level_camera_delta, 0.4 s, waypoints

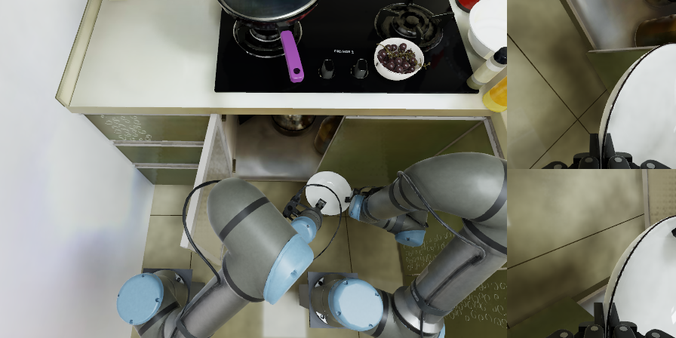R 361 1093 312, -53 83 17, -79 -56 25, 6. L 232 1091 273, 33 84 43, 49 -55 68, 6. Camera 1409, -1 93 38, 100 1 0

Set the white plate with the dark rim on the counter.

R486360501500500500494 L486361501500500500495
